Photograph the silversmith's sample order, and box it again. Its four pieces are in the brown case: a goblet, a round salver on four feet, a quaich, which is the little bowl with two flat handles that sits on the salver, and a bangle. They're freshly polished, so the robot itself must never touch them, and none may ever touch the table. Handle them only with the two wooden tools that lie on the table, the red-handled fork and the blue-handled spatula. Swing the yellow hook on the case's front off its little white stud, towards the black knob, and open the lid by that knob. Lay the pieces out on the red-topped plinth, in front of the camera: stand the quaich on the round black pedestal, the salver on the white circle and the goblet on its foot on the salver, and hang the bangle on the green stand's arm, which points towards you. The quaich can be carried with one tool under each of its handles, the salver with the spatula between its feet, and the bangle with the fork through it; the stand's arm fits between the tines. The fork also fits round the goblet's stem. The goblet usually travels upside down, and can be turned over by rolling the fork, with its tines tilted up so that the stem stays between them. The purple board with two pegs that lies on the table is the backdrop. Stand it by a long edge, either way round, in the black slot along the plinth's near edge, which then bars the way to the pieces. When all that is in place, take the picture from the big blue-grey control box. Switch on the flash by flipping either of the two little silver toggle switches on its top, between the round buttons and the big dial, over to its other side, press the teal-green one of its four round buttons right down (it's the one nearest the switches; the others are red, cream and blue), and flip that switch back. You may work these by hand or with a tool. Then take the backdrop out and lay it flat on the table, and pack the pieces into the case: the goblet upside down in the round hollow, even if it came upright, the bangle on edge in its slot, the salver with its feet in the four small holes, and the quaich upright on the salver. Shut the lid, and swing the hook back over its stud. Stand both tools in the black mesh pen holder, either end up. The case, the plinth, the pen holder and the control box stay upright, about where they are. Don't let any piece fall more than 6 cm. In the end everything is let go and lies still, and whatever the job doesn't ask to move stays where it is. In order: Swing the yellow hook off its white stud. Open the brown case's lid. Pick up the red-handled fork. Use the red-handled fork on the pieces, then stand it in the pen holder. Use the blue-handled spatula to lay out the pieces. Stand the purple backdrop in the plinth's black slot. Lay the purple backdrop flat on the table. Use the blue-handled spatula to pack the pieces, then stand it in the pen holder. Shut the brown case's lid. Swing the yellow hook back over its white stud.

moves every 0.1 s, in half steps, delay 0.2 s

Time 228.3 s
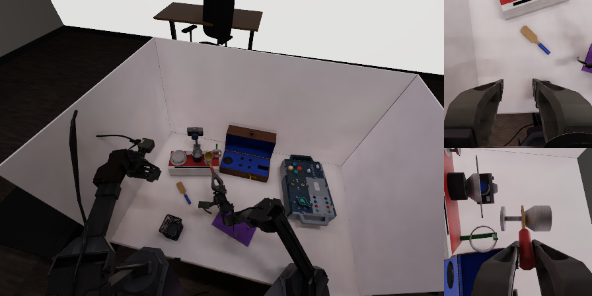C551 R491698369467475591506403476013 L430671347505597522403499525038

R501494501
R501492501
R501494501
R501496501
hold
